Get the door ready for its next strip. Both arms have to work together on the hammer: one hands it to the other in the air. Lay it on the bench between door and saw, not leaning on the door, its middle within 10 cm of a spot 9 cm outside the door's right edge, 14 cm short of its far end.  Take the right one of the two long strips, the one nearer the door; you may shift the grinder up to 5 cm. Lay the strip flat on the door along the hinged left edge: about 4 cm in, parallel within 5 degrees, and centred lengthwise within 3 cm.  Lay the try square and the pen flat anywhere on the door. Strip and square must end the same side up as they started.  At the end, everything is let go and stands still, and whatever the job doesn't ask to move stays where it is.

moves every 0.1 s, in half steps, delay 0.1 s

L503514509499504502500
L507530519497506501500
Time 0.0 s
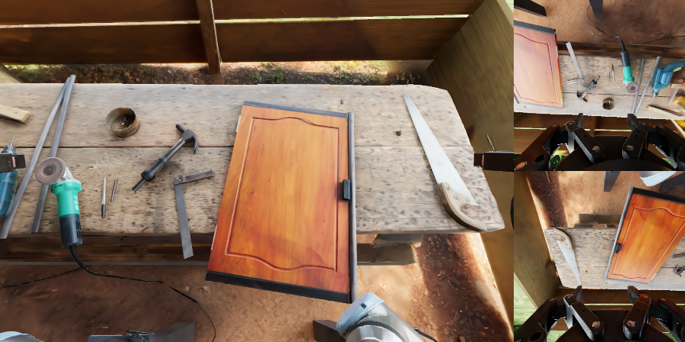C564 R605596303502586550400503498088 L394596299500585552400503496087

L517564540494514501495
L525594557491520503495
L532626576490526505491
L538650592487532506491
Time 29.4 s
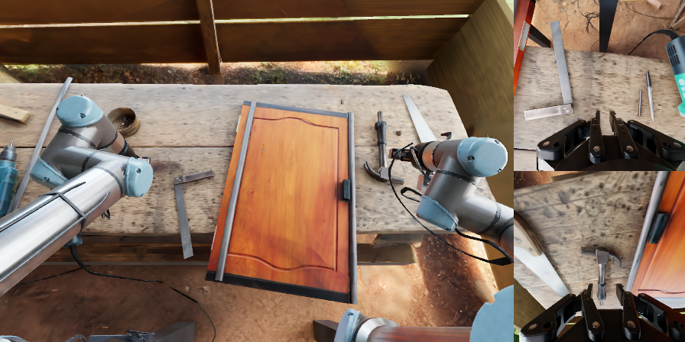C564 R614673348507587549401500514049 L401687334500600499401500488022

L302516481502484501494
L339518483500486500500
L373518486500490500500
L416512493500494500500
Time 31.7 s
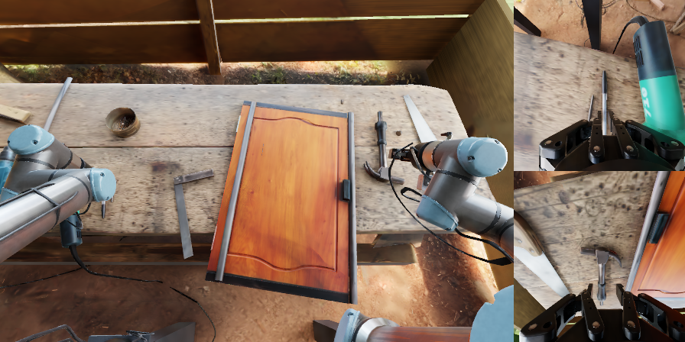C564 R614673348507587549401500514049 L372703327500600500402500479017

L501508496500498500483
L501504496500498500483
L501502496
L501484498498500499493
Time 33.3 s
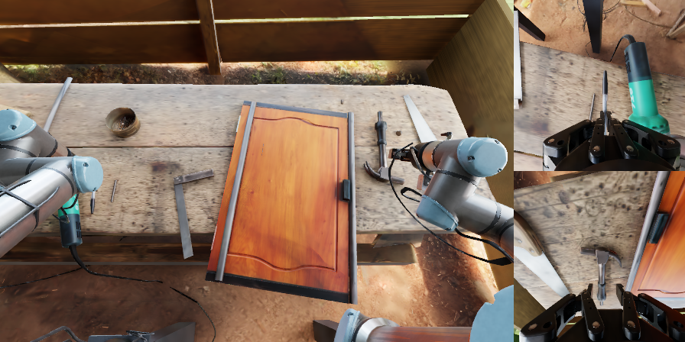C564 R614673348507587549401500514049 L372689327500600499402500478007

hold
hold
hold
hold
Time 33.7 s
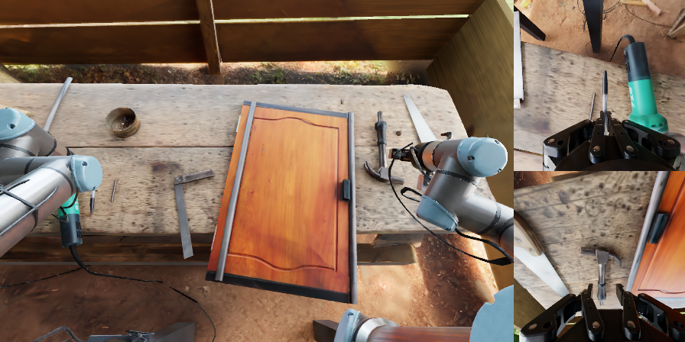C564 R614673348507587549401500514049 L372688327500600500402500478007

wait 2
L519498496
L538494494
L582486484500504500493
L620482478
L660482471500508500493
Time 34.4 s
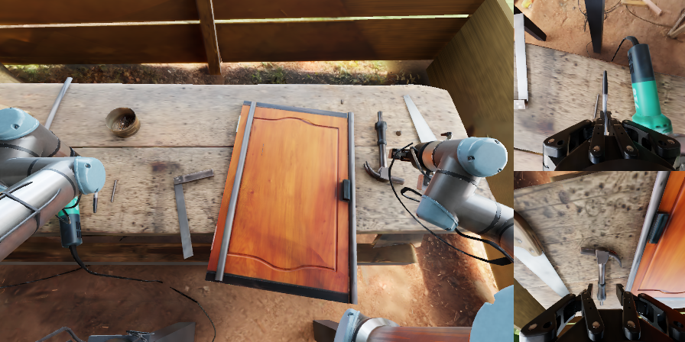C564 R614673348507587549401500514049 L379687326500600500402500479007

L689484466500508500493
L709490462500510500493
L721496458500510500493
L725500456500510500493
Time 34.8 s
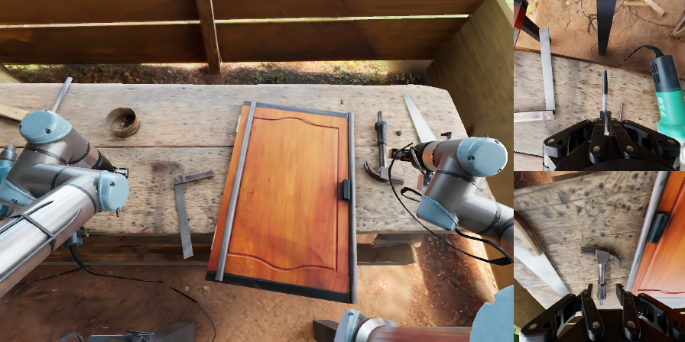C564 R614673348507587549401500514049 L402685323500600500402500483007

L728502455500510500493
L729502456500510500493
L729502456500510500493
L729504456500510500493
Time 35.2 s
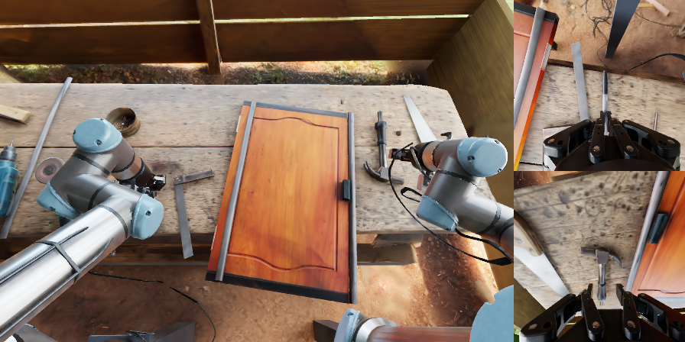C564 R614673348507587549401500514049 L426685319500600500401500486007

L729504456500510500493
L731504457500510500493
L731504457500510500493
L731510457500510500493
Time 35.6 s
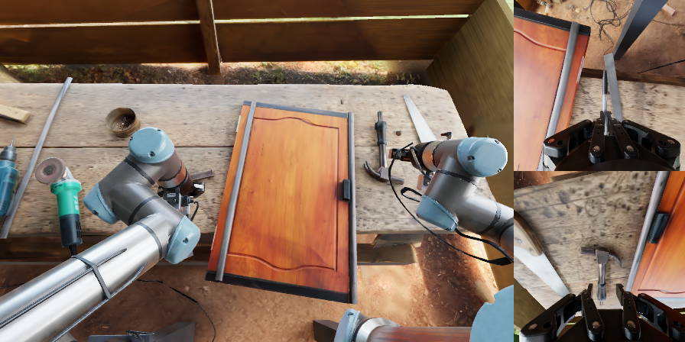C564 R614673348507587549401500514049 L453685314500600500400500491007

L731518457499510502493
L714538461499508502493
L699554463499508502493
L647568472
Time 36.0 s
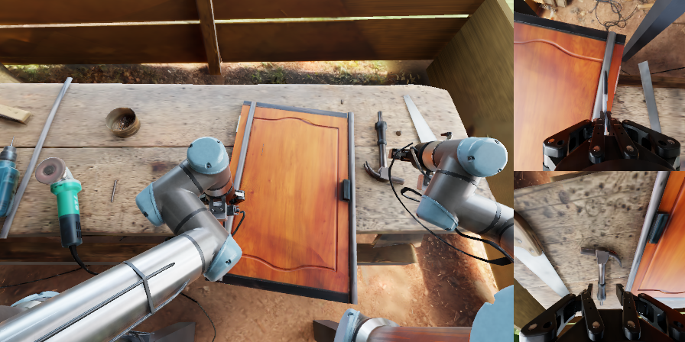C564 R614673348507587549401500514049 L484688309500600500400500495007

L602576479
L561568487
L532558492
L517540497
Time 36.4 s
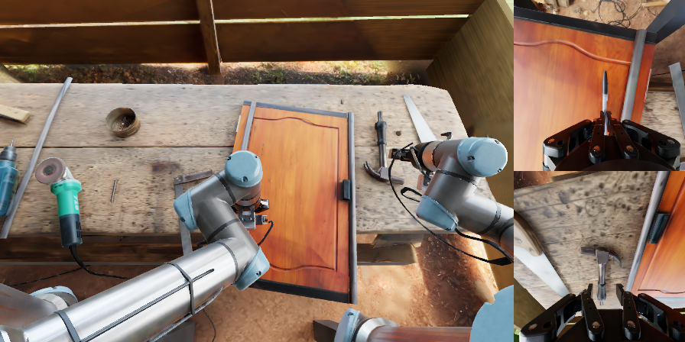C564 R614673348507587549401500514049 L495695306500600500400500497007

L506528499
L501518498500500500514
L499510497500500500510
L499508497500500500510
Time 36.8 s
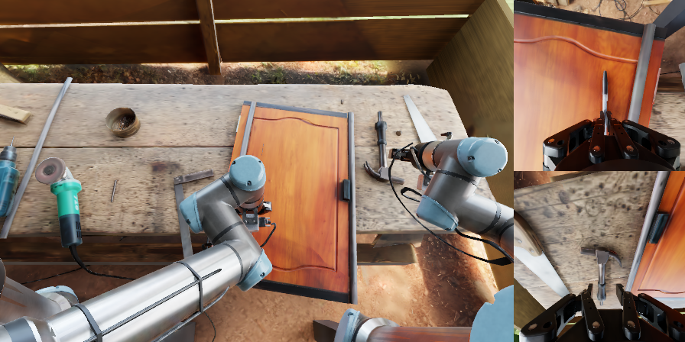C564 R614673348507587549401500514049 L497699306500600500400500497007

L499506497500500500510
L498504499
hold
hold
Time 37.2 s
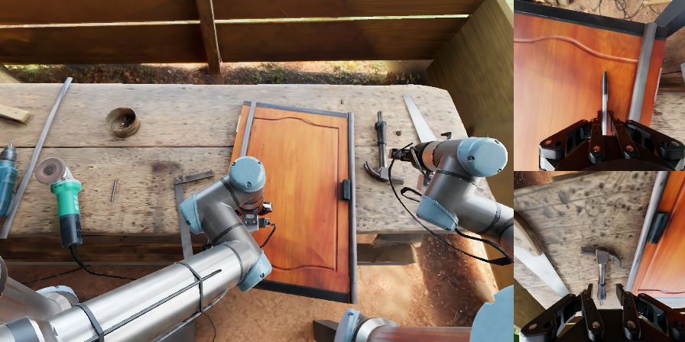C564 R614673348507587549401500514049 L497699306500600500400500497017

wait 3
L500478500
L500458500
L488428507500504500500
L480404516500510500500
L452414533500532500505
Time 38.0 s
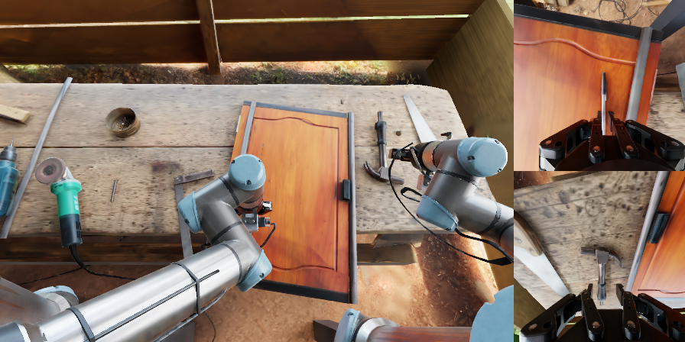C564 R614673348507587549401500514049 L496694306500600500400500498017

L428430548500554500505
L404454564501572498510
L387474574501584498510
L378486580501590498510
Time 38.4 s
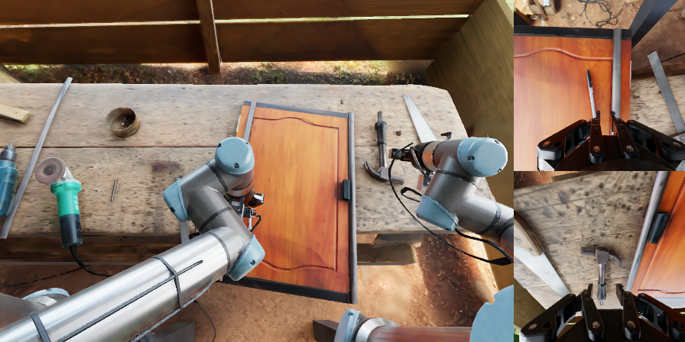C564 R614673348507587549401500514049 L487687312500600499402500521022

L372492583501592498510
L369496584500594500510
L368496586500594500510
L368502586500596500510
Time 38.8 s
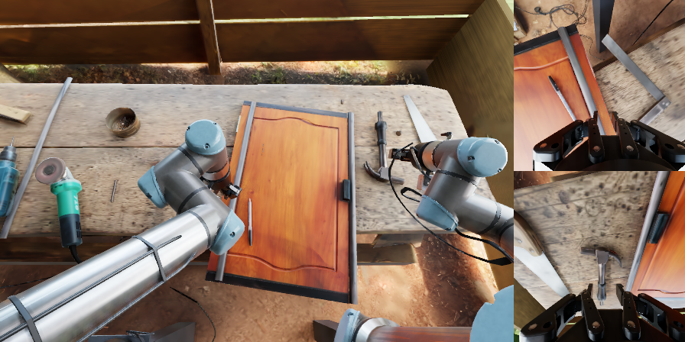C564 R614673348507587549401500514049 L473686321500600500415500552031

L368506586500596500510
L368512586500594500512
L369516584500594500512
L385516573500582500508
